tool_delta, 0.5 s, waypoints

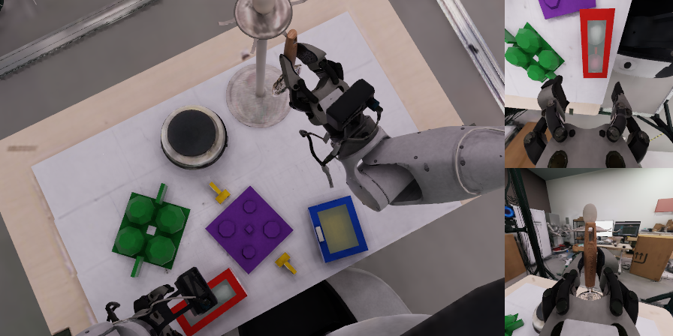R 58 681 296, -63 -37 68, 74 -1 67, 23. L -137 889 -107, 21 97 15, 57 0 -82, 83. Camera 1024, 0 98 18, 100 0 0

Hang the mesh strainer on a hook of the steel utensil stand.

R493499506500500500477 L500500500500500500501
